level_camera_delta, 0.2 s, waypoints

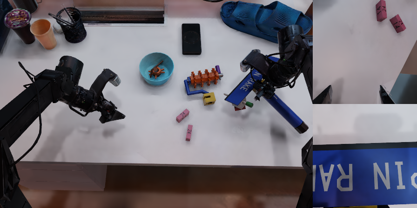R 304 748 434, -12 98 16, 69 -3 72, 34. L -135 746 361, 67 74 3, 55 -48 -68, 48. Camera 843, -2 89 46, 100 3 0

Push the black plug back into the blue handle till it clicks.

R513535484491496496489 L498499499500500500502
